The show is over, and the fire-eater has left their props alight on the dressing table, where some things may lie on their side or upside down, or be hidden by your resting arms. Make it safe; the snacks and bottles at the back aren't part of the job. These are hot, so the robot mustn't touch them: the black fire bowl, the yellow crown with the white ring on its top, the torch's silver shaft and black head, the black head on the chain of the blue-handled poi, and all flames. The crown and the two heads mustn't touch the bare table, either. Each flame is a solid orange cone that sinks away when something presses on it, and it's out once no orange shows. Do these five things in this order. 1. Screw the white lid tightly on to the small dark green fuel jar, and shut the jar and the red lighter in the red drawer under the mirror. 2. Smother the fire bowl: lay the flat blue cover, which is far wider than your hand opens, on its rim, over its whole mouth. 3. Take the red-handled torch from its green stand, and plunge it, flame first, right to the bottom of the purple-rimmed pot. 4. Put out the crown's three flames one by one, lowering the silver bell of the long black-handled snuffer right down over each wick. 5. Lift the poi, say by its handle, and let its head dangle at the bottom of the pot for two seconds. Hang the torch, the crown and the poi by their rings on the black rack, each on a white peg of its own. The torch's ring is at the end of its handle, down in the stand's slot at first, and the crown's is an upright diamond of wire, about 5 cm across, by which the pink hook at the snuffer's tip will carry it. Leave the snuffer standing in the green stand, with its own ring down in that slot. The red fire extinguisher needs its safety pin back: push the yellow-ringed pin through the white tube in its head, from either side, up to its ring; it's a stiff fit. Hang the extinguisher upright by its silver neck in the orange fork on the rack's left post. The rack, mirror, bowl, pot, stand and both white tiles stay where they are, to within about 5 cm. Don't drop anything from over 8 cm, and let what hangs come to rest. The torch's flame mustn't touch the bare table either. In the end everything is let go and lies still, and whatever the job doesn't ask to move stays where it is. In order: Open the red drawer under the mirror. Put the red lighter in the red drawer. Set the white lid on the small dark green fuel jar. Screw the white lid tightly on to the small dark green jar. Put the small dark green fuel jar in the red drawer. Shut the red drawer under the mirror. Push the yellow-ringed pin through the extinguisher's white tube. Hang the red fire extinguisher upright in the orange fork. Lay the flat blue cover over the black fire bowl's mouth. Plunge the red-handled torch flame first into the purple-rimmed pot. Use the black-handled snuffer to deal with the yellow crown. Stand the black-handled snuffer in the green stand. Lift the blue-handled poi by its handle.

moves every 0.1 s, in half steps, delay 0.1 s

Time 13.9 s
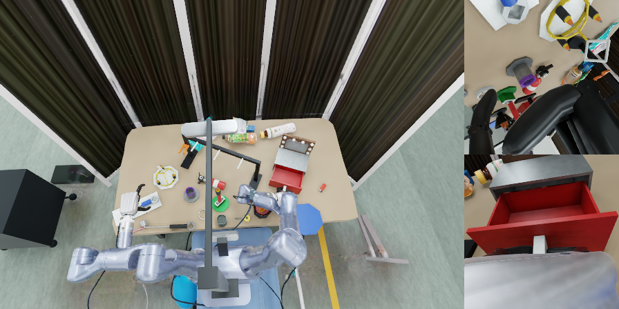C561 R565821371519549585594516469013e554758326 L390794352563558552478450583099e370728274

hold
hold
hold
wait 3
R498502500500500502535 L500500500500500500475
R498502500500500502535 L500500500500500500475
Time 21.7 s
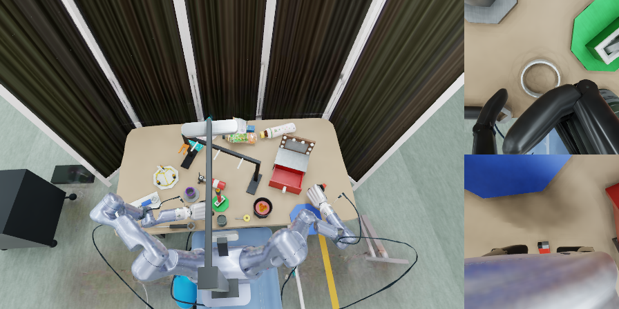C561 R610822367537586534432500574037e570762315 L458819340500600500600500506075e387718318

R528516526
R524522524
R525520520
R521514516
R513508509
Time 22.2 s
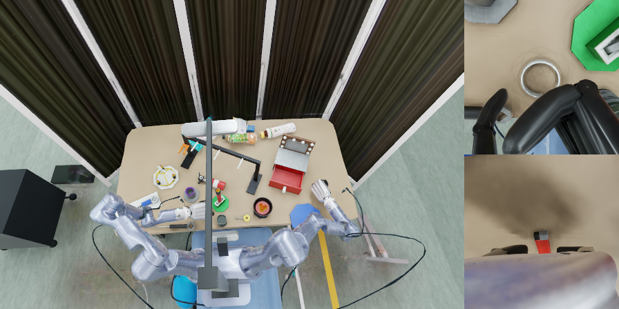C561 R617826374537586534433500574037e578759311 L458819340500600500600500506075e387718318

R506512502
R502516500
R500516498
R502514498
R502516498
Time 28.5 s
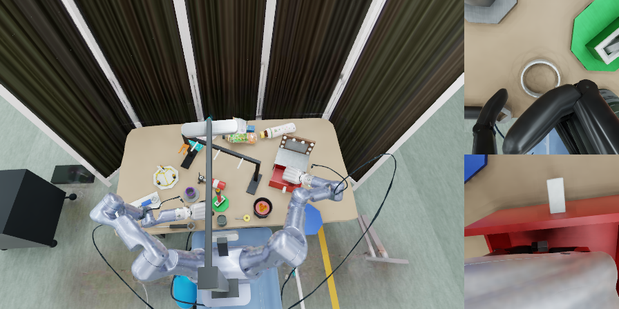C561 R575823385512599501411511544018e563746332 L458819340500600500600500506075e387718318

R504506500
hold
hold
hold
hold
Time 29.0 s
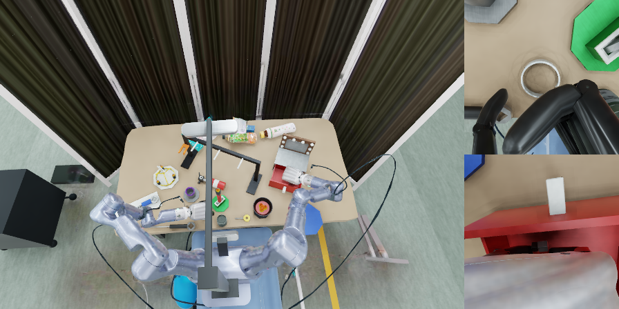C561 R575824385512599501411511545018e564747332 L458819340500600500600500506075e387718318

hold
hold
hold
R500500500498500498519
R500500500498500500519
R498500500500498500510
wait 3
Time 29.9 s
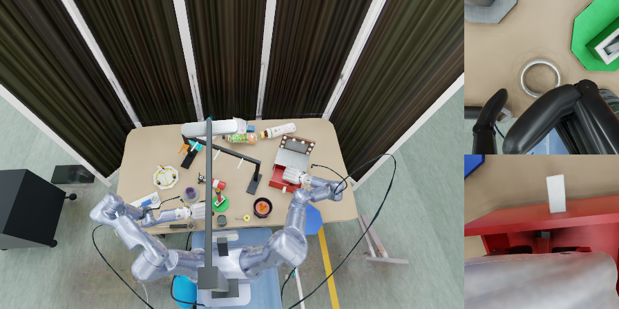C561 R575824385513599502411511544025e564747332 L458819340500600500600500506075e387719318

L500518500
L502530500
L500532498
L500526498
L500518500
L500514500
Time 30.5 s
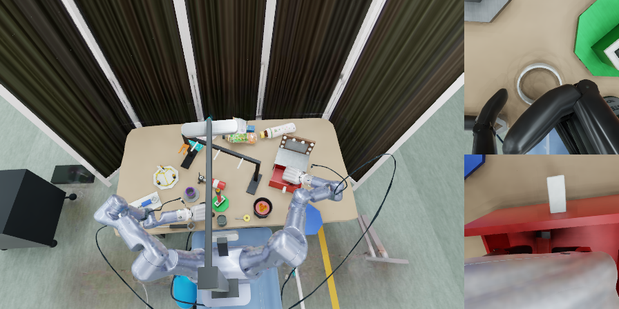C561 R575824385513599502411511544025e564747332 L458825340500600500600500506075e388724318

L500514500
L500514498
L500514498
L500516500
L500512500
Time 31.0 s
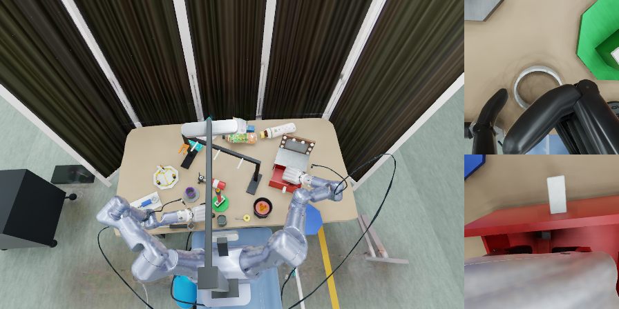C561 R575824385513599501411511544025e564747332 L458828340500600500600500506075e389727318

L500504500
hold
hold
hold
R500500500500500500526 L498500500500500500460
R500500500500500500526 L498502500500500500460
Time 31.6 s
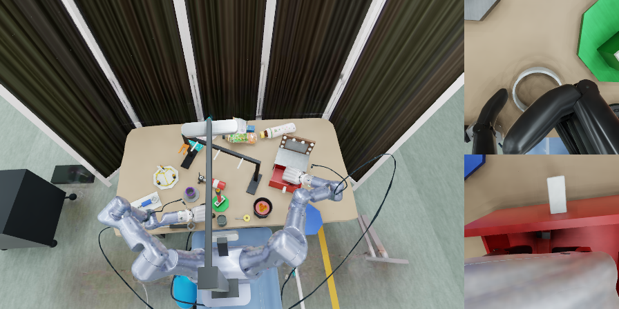C561 R575824385513599501411511544031e564747332 L458829340500600500600500506063e389728318

R500500500500500500513 L500500500502500500460
R500500500500500500505 L500500500500500500460
L500500498500500500460
hold
hold
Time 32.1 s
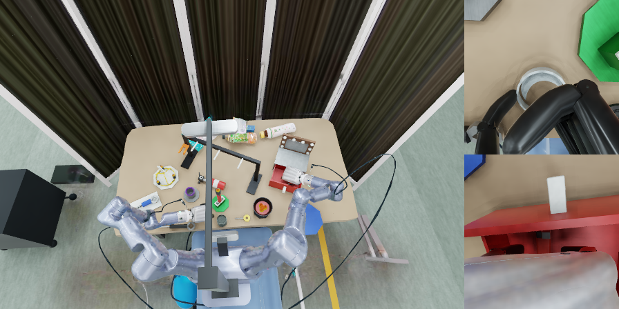C561 R575824385513599501411511544048e563746332 L458829340500600501600500506051e389727318

R500460498 L502462500504500500490
R498422498498502500500 L502424500508502501490
R484412501494502504500 L504430504514504501490
R474426496488500505500 L504456504520506506490
R473432492488500505500 L506468500520504506490
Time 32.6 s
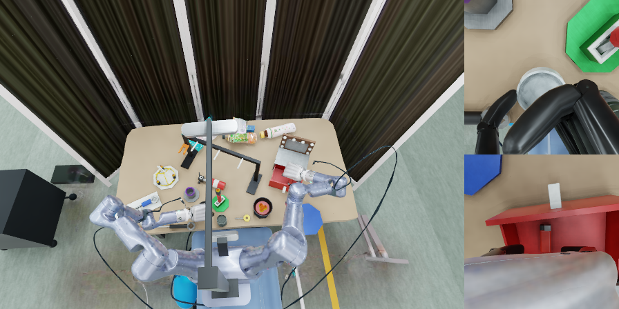C561 R574810383511599497411512545048e559740336 L459818340499600510600501502051e386720316

R482458497494500504500 L504480500512502503490
R476462494490502505500e485460517 L502484500512502501490
R465452487479504508500e480448521 L504478504520506504490
R455440490479502510500 L506476500520506504490
R455444486479502508500 L506476500522506504490
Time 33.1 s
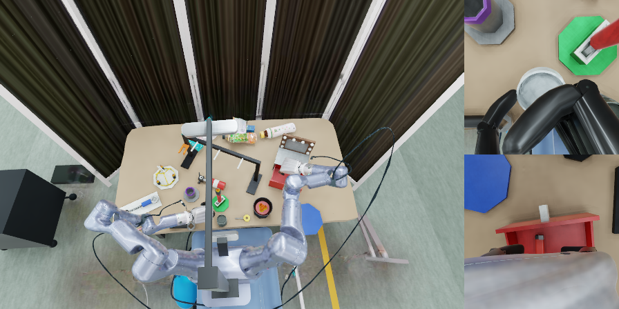C561 R567798381505598482412513545048e554730341 L461812340496596526600505498051e382720311

R455446485479502508500 L506476500524506506490
R459450487481502509500 L506476500520504504490
R461450487479502508500e487442507 L508476501520504504490
R457446485477502510500e488436505 L508476501522506504490
R457448489479502510500 L508478499518506501490
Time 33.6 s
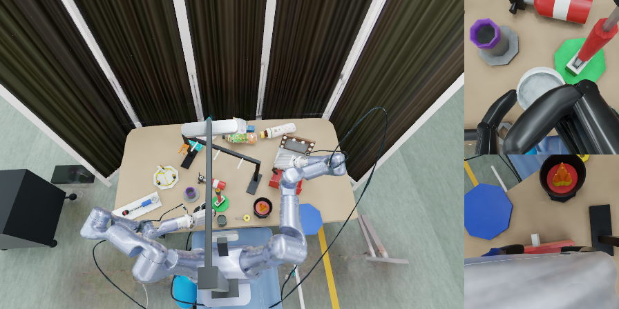C561 R556785376496593462412515546048e550720343 L462806341494588547599511493051e378722306

R455454486479502510500 L508476501522506504490
R447454486477502510500 L510472501526506504490
R451460488481502509500e486458499 L510478499520506504490
R447466488481502509500e484458497 L510478499520506504490
R441468485477502510500 L510474501524508504490
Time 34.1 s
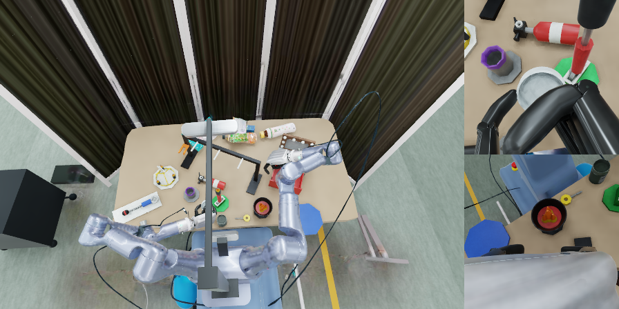C561 R544774372487582445413516546048e546710343 L464799341494576565598517490051e376725301

R447472490481500509500 L508478499520506504490
R445478490481502509500 L510478501520506504490
R435482487477502510500 L514476501522506504490
R439486487479500510500e488482497 L512478501522506504490
R441488487479500508500e490482497 L514482501520506502490
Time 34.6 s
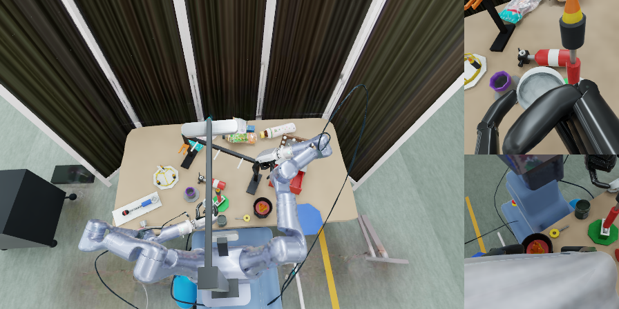C561 R529768368478567429412518545048e542707343 L467793342495560580596523488051e375728297

R435486489477502508500 L516480501524508504490
R437490489481500509500 L516482503522506504490
R439494483481502509500 L518484503522506504490
R434496477479502508500 L522482504526508504490
R443496480483500509500 L518486501520508504490
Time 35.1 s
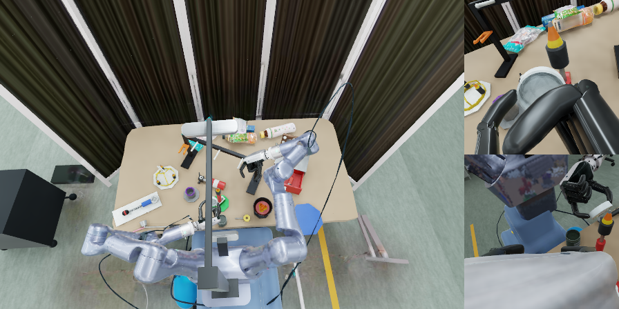C561 R514765363472550418412521543048e537705343 L471788342499542591595530487051e375733294

R464506475494500506500e478484494 L524486502524508506490
R477516466e471476492 L532482504532510506490
R484508475 L538484503532510504490
R492500493 L540484505534510507490
L542486505534512507490
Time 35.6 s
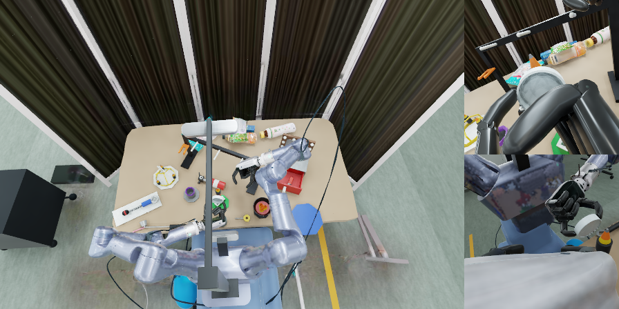C561 R507767357470544415412521542048e532703341 L479784343506516598592538488051e378740294

L542486505534512507490
L544486503534512507490
Re510488499 L544486503532510506490
Re510486499 L544486505534510507490
L542486505534512507490
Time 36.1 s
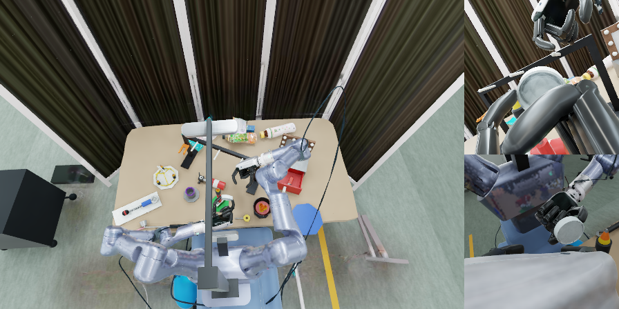C561 R506767357470544415412521542048e532702341 L489780344516486598588547492051e383748297

L526492504520508504490
L522490504516506503490
L526490502522506506490
L526490502520506504490
L518496503512504503490
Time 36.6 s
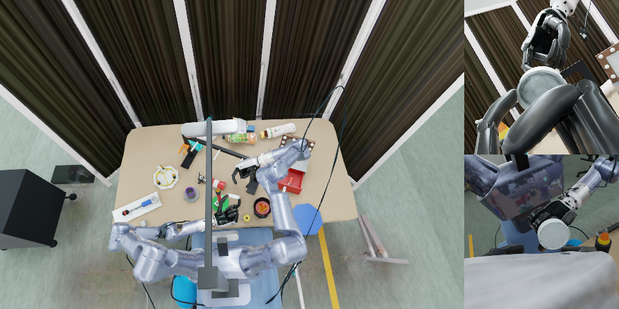C561 R506767357470544415412521542048e533701341 L497778344524468592585553497051e387751300

L514494503510504503490
L514496501512504503490
Re510490499 L514494501512504501490
Re510490499 L514494501512504501490
L516492503512504503490
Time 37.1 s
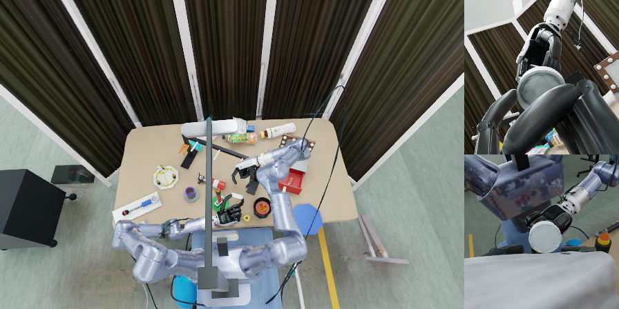C561 R506767357470545415412521542048e533701341 L500777345528459587584555499051e390752303

L512496503508502503490
L506498500
hold
hold
hold
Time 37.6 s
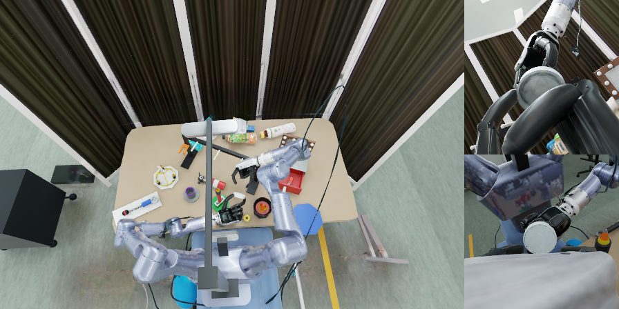C561 R506767357470545416412521542048e533700341 L502776345529456585583556500051e391753304

R499508488500500500522
R498514474500500498522
R494514467498500498511
R494512473
R495508484
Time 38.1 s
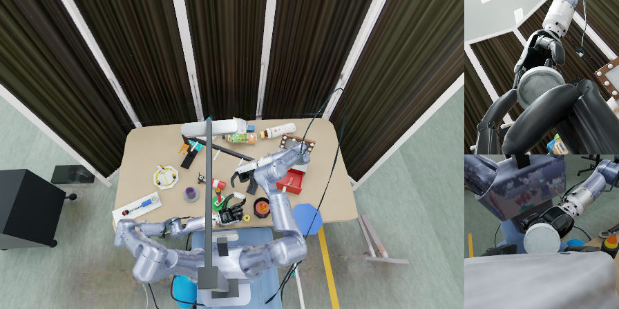C561 R506770352471545416411521542066e531699340 L502776345529456585583556500051e391753304

R495506486
R495508486
R495508486
R497506490e500492498
R497506490e500490498
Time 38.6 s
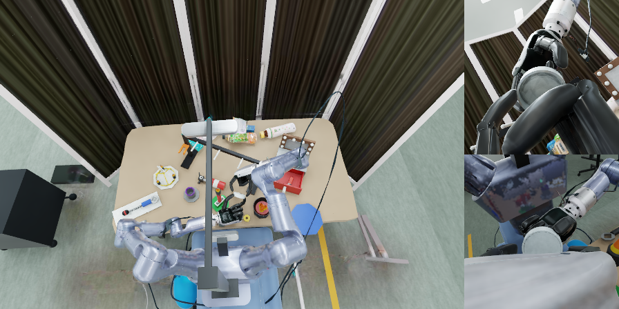C561 R505771349471545416412521542066e528699340 L502776345529456585583556500051e391753304

R495504488
R495504488
R496502494
hold
hold
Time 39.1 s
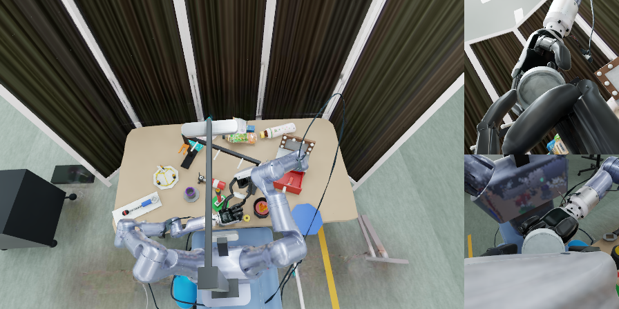C561 R504772347471545416412521542066e528698339 L502776345529456585583556500051e391753304

hold
R498500498500500500460
R498500500500500500460
R498500500500500500460
R500500500500500500460
R500500500500500500460
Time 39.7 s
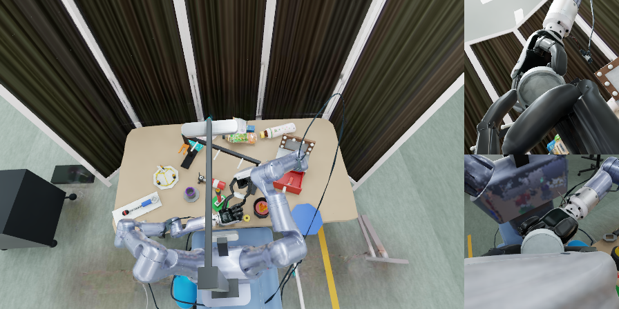C561 R504772347471545416412521542052e528698339 L502776345529455584583556501052e391753304

hold
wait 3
L500500500500500500526
L500500500500500500526
L500500500500500500520
L500500500500500500506
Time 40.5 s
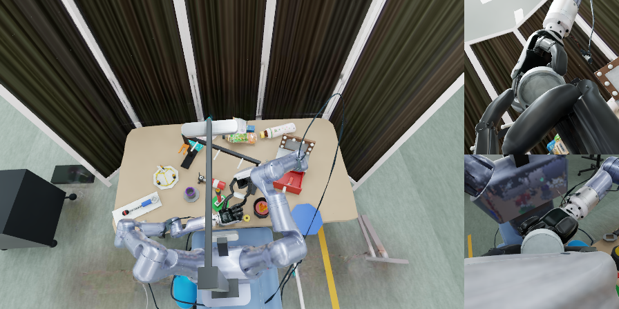C561 R504772347471545416412521542052e528698339 L502776345529455585583556501063e391753304

hold
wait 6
R498510496510492503490 L490514477498502500500
R499518492518484503490 L480530452494502498500
R497516490514486503490 L477532454
R495518490518484503490 L474530468482502497500
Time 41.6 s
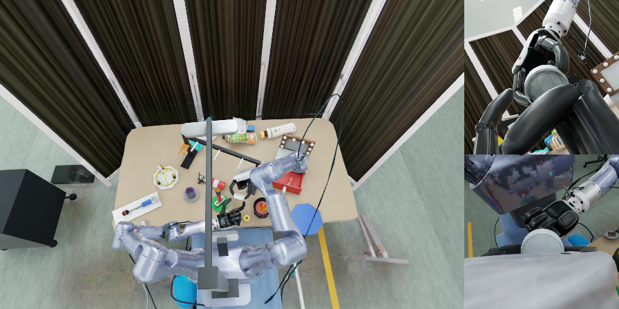C561 R504775346476552418409517537052e527698339 L500779339530457585583555498064e390753302

R495524488524480506490 L470532474470502494500
R493526485526478506490 L469532482468504494500
R493526485526478506490 L471528490466504493500
R493526485526478506490 L472526496468504494500
R495526486524478506490 L472526496468504494500
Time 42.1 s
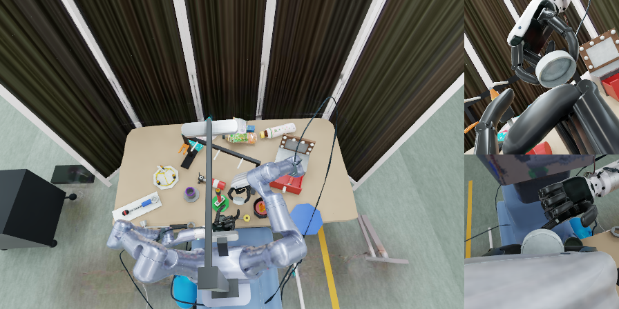C561 R503781343489570429402505520052e525700339 L493787334530481594587546482064e388750303

R495524484524478506490 L474528496468504494500
R493526483526478506490 L474530494468504494500
R493526481524478506490 L475538490468504494500
R495526484524478506490e498502500 L473542488469504492500
R495526484524478506490e498502500 L475550480469504492500
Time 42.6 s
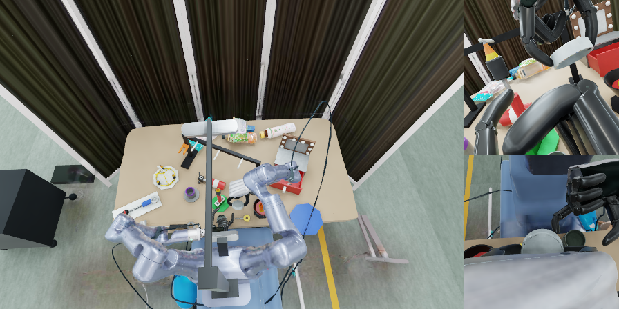C561 R502788340498585447400497499052e522702339 L486796333532510594589532466064e389747307

R497526484524478504490 L478556474469504492500
R499518488514488501490 L489536483482504495500
R499514490510490503490 L491536483486502495500
R499518492516486503490 L486552475481502492500
R499518488516486503490 L484560471480502494500
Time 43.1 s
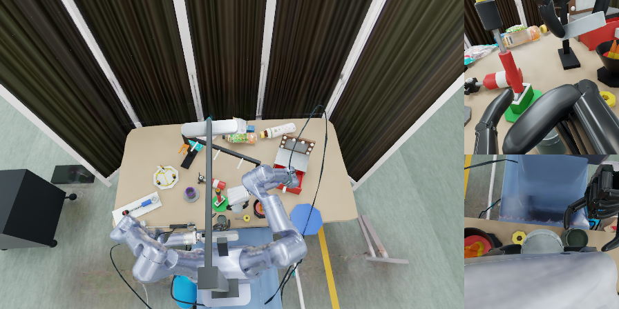C561 R501793338502593464402495483052e521704339 L481809328535529589589517459064e393752307

R499518488516486503490 L486556473481502492500
R497518488516486503490 L488552473481502492500
R499518488512488501490 L490546475484502495500
R499512492508492501490 L493532483488502495500
R499514492512490503490 L495526486490500495500
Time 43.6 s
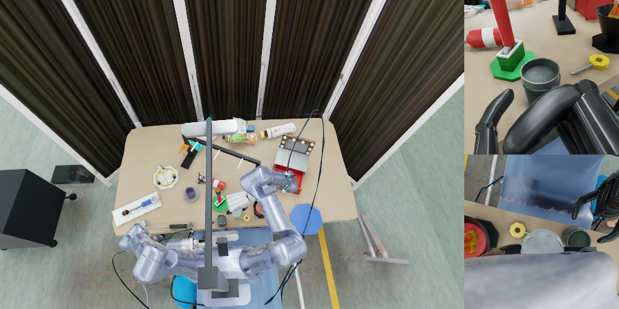C561 R501798336502598478405496470052e519706339 L477822322538542582589505456064e399762301

R499516490514486503490 L495522488492500497500
R501516490512490501490 L497520488494502498500
R501512492510492501490 L497516492494502498500
R498508494504496500490 L501508492
R498510494506494502490 L500502496
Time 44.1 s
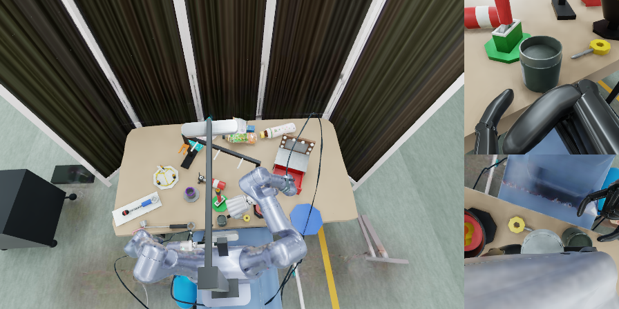C561 R500801334502599489408497461052e518708338 L476828320540547579589500455064e403767297

R498512494512490503490
R501514492512490501490
R499514492512490501490
R498510494508492501490
R500506496
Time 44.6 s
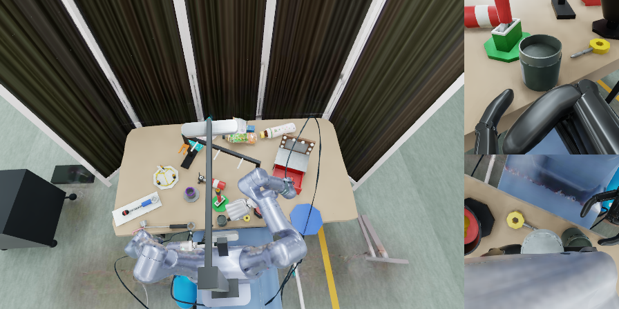C561 R500803333500600499412500453052e517710338 L476828320540547579589500455064e403767296

hold
hold
hold
L509500515
L516500525
L516498529
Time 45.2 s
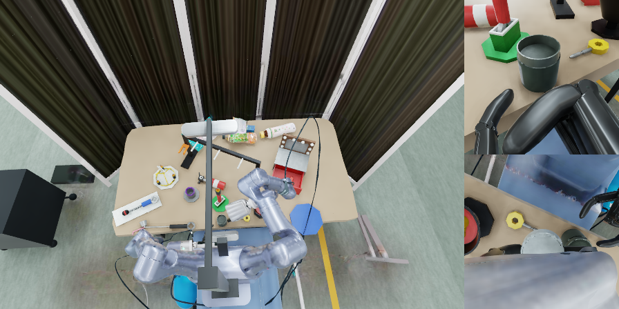C561 R500804332500600500412500453052e517710338 L477828321540547578589500455064e404767297

L512500525
L507500517
L507500515
L507500515
L507500517
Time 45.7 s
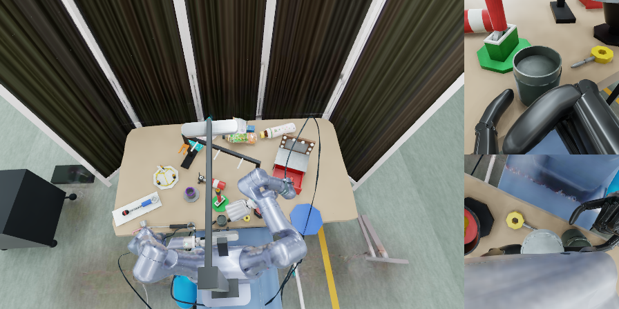C561 R500804332501600500412500453052e517710338 L480828326540547579589500455064e406767299

L507500517
L507500517
L505500512
L502500506
hold
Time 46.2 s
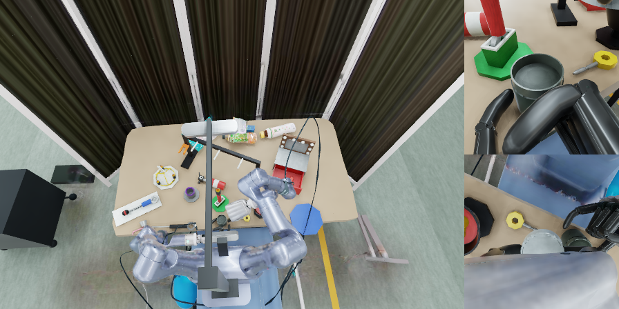C561 R500804332501600500412500453052e517710338 L481828329540547579589500455064e407767300

hold
hold
L500498502500498500460
L500498502500498500460
L500500502500500500460
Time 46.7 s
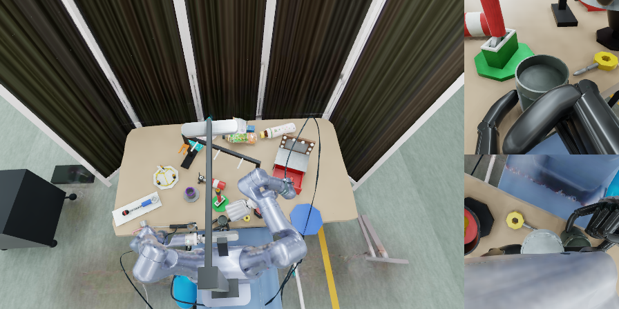C561 R500804332501600500412500453052e517710338 L481828329540547579589500455049e407767300

L498500502502500500460
L498500500502500500460
hold
hold
hold
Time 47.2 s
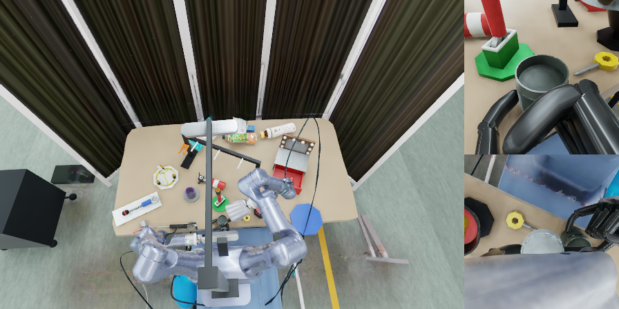C561 R500804332500600500412500453052e516711338 L481828329540547579589500455049e407768300

hold
R470508498
R442516496
R448512496
R458514497
R462516497
R464514497
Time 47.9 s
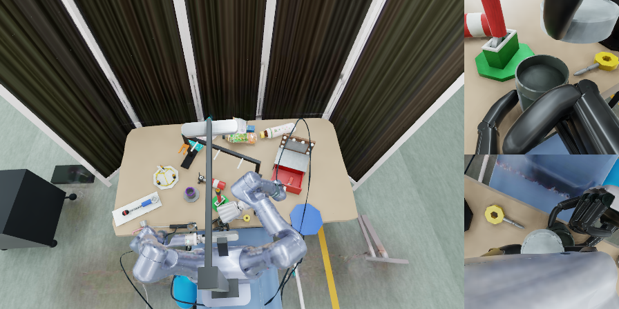C561 R489807331501600500412500453052e510711335 L481828329540546579589500455049e407768300

R470512500
R476508500
R486510501
R492514499500500502490
R496514500e510510507
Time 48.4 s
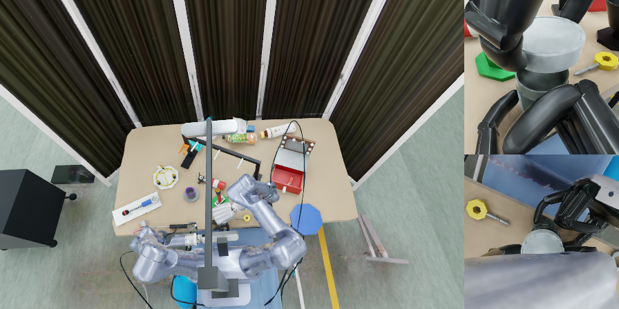C561 R484810331500600500412500452052e507713333 L481828329540546579589500455049e407768300

R498514502
R496514502
R496512500
R498506502
hold
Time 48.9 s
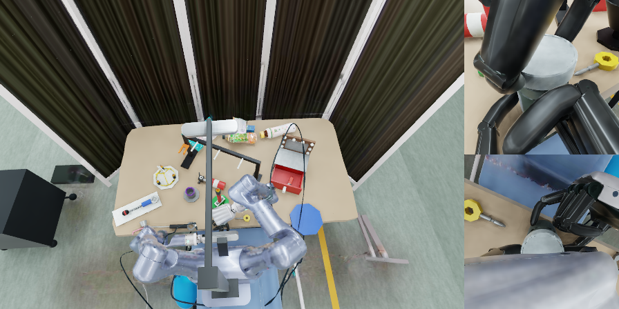C561 R483814330500600500412500452052e508715334 L481828329540546579589500455049e407768300

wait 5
R500502500
hold
R500506500
R498510500
R500510500
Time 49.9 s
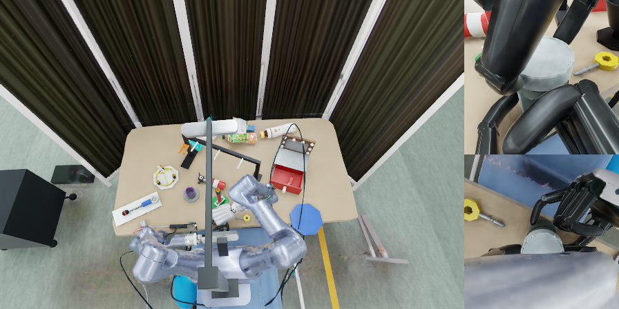C561 R483815331500600500412500452052e509716334 L481828329540546579589500455049e407768300

R500506500
R498506502
R498506502
R498504502
R498504502
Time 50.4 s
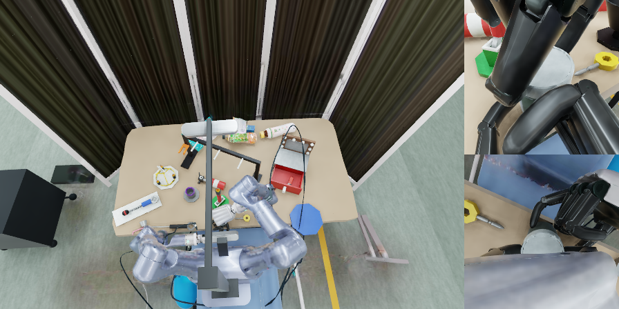C561 R483817330500600499412500452052e509718334 L481828329540546579589500455049e407768300

hold
R498504502
R500500500
hold
hold
